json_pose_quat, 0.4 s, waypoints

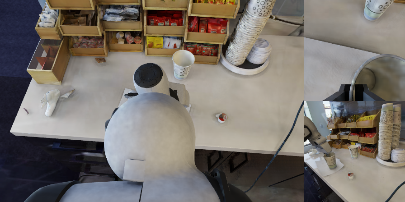R 377 10 105, 25 -12 -96, 0 -99 12, 2. Camera -6 4 804, 49 5 -87, 9 -100 0
{"arm": {"position": [0.377, 0.010, 0.105], "rotation": [0.059, 0.990, 0.006, 0.128], "gripper": 0.002}}

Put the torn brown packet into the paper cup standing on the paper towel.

{"arm": {"rotation": [0.062, 0.990, 0.006, 0.130], "gripper": 0.054}}
